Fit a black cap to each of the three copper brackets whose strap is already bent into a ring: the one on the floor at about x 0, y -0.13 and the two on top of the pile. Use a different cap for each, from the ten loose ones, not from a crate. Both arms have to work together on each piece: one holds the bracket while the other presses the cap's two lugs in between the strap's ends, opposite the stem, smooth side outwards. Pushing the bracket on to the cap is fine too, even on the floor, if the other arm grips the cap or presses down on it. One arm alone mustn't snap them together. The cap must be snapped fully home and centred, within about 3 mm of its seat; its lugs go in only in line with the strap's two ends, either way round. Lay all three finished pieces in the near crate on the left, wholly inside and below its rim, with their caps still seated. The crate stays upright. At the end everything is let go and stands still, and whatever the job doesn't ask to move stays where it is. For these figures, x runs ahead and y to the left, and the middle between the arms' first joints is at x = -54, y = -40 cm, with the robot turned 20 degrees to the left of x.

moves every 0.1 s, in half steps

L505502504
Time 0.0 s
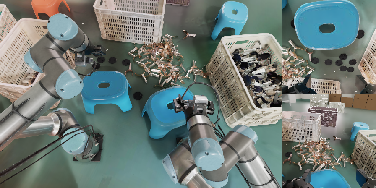C561 R555655332513551585599494489087 L443654389501588547400499503088

L516504514495500503500
L535510530490502504500
L560520550483502506500
L581532572476504508500
L601552597469504510500
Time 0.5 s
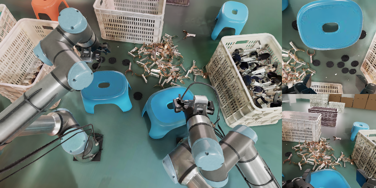C561 R555655332513551585599494489087 L448656393499591543400497504088

L618576620464504511500
L627604642459504509500
L632636661453504508500
L600614629464504506500
L596640638462502503500
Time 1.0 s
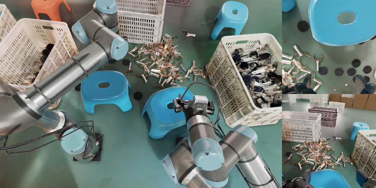C561 R555655332513551585599494489087 L467671414494598521401493507088

L589668645459502502500
L587704658455502500500
L564670625465500501500
L555692626464500499500
L545706621465498496500
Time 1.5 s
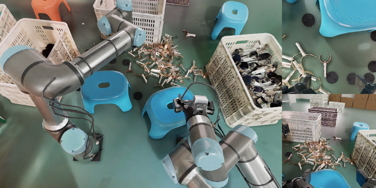C561 R555655332513551585599494489087 L478695433494600503401493509088

L536726621464498495500
L525680593471498495500
L517680584473498495500
L509668570475498494500
L505654561478498495500
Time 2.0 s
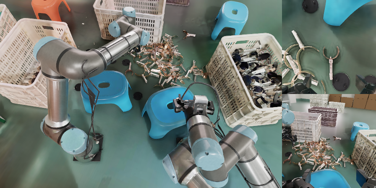C561 R555655332513551585599494489087 L483726449496599485400497509088

L501624547483498496500
L500586531489498497500
L500552519493500497500
L500528512
L501512506
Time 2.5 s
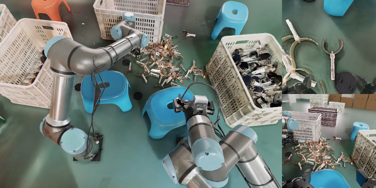C561 R555655332513551585599494489087 L483738453498598479400499509088

L500506504
hold
hold
hold
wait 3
L499504498501500502489
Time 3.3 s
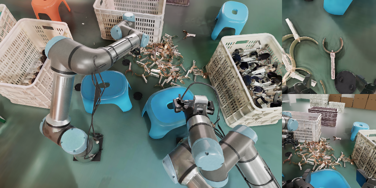C561 R555655332513551585599494489087 L483739454498598479400500509088

L498508497501498502489
L498512497501498502471
L497518492501498502471
L497524492500498500460
L499528491500498500461
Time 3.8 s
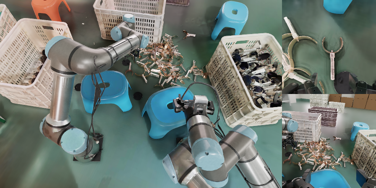C561 R555655332513551585599494489087 L482741453498598480400500508063

L498532489500498500460
L498536489500498500467
L498540489500500500476
L500544488500500500485
L500546488500500500494
